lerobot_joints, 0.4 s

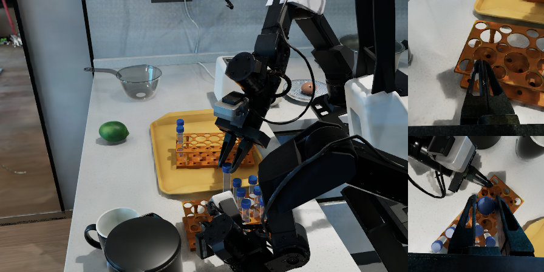R joints 53 127 -96 5 -14 -6, 380 94 200, 46 48 -75, 72 -69 1, 21. L joints -9 140 -52 -69 -52 34, 430 120 67, 38 -88 -30, -92 -39 -4, 0. Camera 491 745 658, -8 -85 -51, -100 10 0
{"right_j1.pos": 52.7, "right_j2.pos": 126.6, "right_j3.pos": -96.3, "right_j4.pos": 4.7, "right_j5.pos": -13.6, "right_j6.pos": -6.1, "right_grip.pos": 20, "left_j1.pos": -8.8, "left_j2.pos": 139.8, "left_j3.pos": -52.4, "left_j4.pos": -69.5, "left_j5.pos": -51.7, "left_j6.pos": 34.0, "left_grip.pos": 0}

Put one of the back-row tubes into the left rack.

{"right_j1.pos": 53.1, "right_j2.pos": 129.6, "right_j3.pos": -94.0, "right_j4.pos": -0.8, "right_j5.pos": -13.7, "right_j6.pos": -6.1, "right_grip.pos": 10, "left_j1.pos": -8.6, "left_j2.pos": 140.7, "left_j3.pos": -51.9, "left_j4.pos": -67.6, "left_j5.pos": -50.9, "left_j6.pos": 34.3, "left_grip.pos": 0}
